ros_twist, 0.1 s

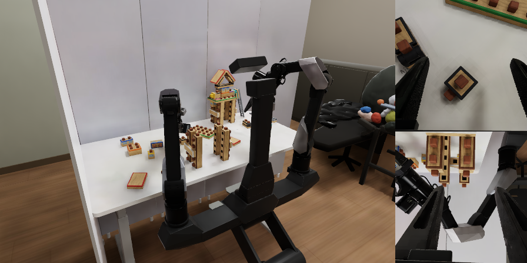R 188 -153 225, 3 70 -71, -100 4 0, 50. L 443 71 74, 53 -61 -58, -74 -67 3, 86. Camera -638 602 613, 79 -45 -41, -49 -87 0

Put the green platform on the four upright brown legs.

right_twist: {linear: {x: 0.000, y: 0.000, z: 0.000}, angular: {x: 0.00, y: 0.00, z: 0.00}}
right_gripper: {position: 0.052}
left_twist: {linear: {x: 0.068, y: -0.150, z: -0.005}, angular: {x: -0.05, y: -0.16, z: -0.38}}
left_gripper: {position: 0.087}
